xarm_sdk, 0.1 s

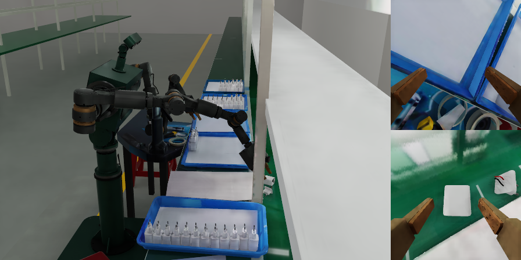R 736 -199 38, 57 -27 -78, -43 -91 0, 56. L 356 431 81, 50 3 -86, 51 -82 27, 72. Camera 591 -1836 836, -10 93 -34, 99 11 0
right.set_servo_cartesian([735.9, -198.6, 37.8, -180.0, -38.8, -25.2])
right.set_gripper_position(655)
left.set_servo_cartesian([356.3, 430.7, 80.6, 162.9, -25.3, 39.2])
left.set_gripper_position(850)

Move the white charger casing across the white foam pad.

right.set_servo_cartesian([738.1, -199.7, 32.1, -179.7, -37.9, -25.4])
right.set_gripper_position(659)
left.set_servo_cartesian([356.2, 430.9, 80.5, 162.9, -25.3, 39.2])
